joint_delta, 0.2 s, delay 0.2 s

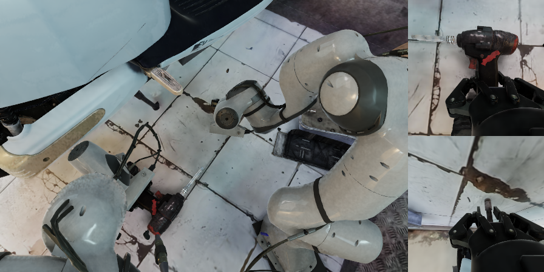R joints -44 26 43 -139 -121 144 134, 541 -324 47, 56 -32 -76, 50 87 0, 45. L joints 78 -21 -107 -154 -60 128 -15, 268 117 37, -34 -25 -91, -61 80 1, 57. Camera 52 -30 963, 38 -14 -92, -35 -94 0

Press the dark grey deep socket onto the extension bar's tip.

R511558486536473480491499 L501500497501499496498459
